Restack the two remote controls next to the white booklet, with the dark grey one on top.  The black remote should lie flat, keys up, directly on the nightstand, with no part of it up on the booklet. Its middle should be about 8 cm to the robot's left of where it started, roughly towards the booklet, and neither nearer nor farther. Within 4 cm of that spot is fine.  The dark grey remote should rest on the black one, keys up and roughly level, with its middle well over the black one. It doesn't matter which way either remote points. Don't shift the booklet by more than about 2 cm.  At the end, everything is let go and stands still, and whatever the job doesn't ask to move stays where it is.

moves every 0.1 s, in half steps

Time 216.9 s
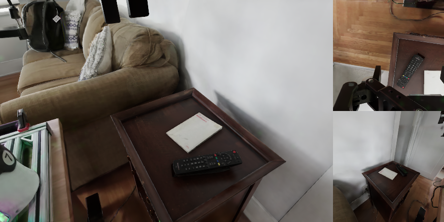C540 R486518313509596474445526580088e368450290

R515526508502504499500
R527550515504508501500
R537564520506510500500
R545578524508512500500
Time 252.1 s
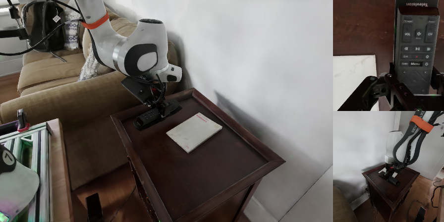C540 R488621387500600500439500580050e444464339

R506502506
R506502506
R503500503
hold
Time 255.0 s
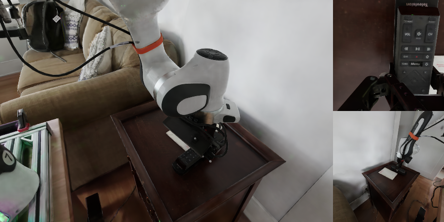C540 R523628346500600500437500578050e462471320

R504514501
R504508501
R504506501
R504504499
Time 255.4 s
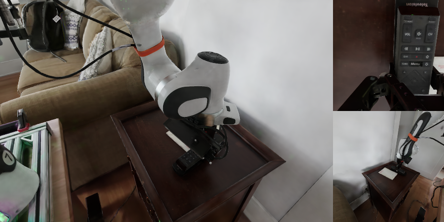C540 R524630347499600500437499578050e463473320

R502504499499498498515
R502502499499498498515
R502502499500498500515
R501502498498498501509
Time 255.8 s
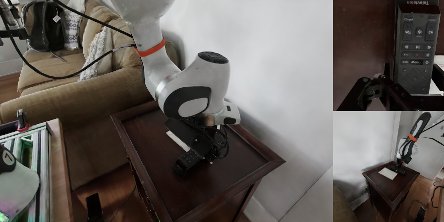C540 R524630347500600501437499578065e463473320

R498504499
R497504497
R495504497
R497504497
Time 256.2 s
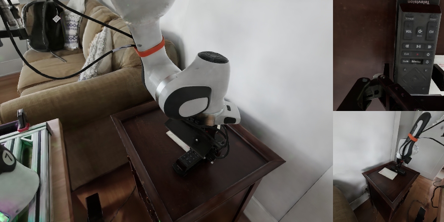C540 R524630347500600500436500577065e463473320

R497504497
R497502497
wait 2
R501482498
R501464498
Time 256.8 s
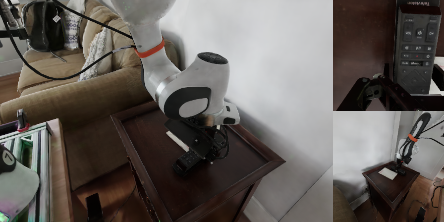C540 R524630347500600500436500577065e462473320

R499424498500502500523
R497386497500502500523
R487352491500502500521
R471334486500502500512
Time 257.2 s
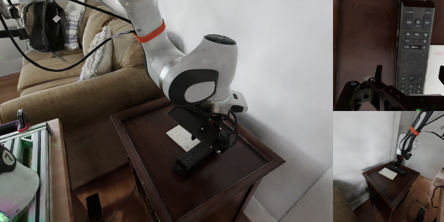C540 R527618347500600499436501577087e457466318

R454346479
R442364476
R446410481
R455448489
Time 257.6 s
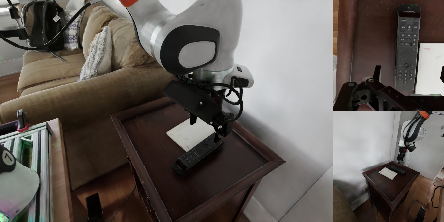C540 R524600344501600498438502578088e445456314

R465476494
R471490501505498503500
R482494501
R492492500
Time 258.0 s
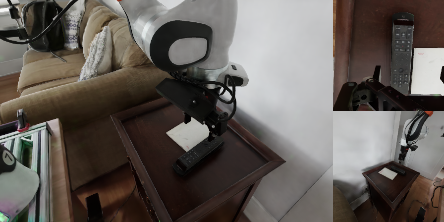C540 R520599343499600499437500578088e442453313

R500492500
R502494501
R505498503
R503500503
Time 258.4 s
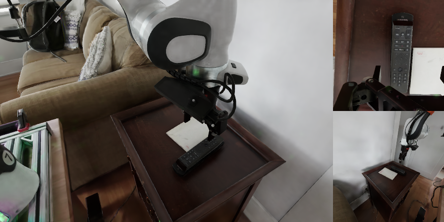C540 R520598343500600500437500578088e440453313

R502502501
R502502501
R502502501
R502502501
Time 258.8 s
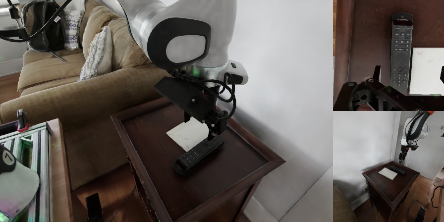C540 R520598343500600500437500577088e440453313

R502502501
R502502501
R502502501
R502502501
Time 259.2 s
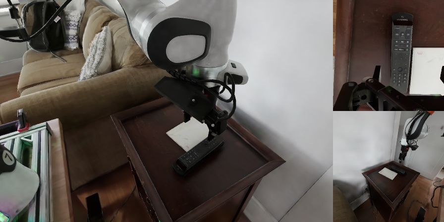C540 R520598343500600500437500577088e440453313

R502502501
R502502501
R502502501
R502502501
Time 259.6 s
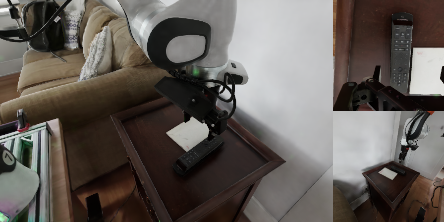C540 R520598343500600500437500577088e440453313

R502502501
done
